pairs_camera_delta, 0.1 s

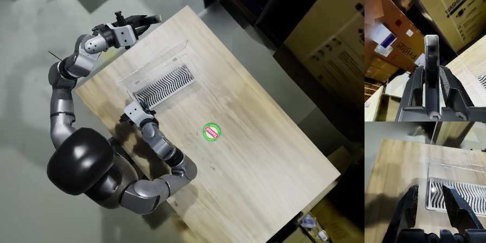R -167 -56 939, -44 -61 66, 77 -63 -7, 34. L -102 -279 734, 79 -50 36, 27 81 52, 21. Camera 1027, 0 -16 -99

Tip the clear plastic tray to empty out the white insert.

R: position x=-1 y=+0 z=+1 rotation rx=+0.0 ry=+0.7 rz=-0.3 grip=+1 | L: position x=+0 y=+0 z=+0 rotation rx=+0.1 ry=+0.0 rz=+0.0 grip=-21
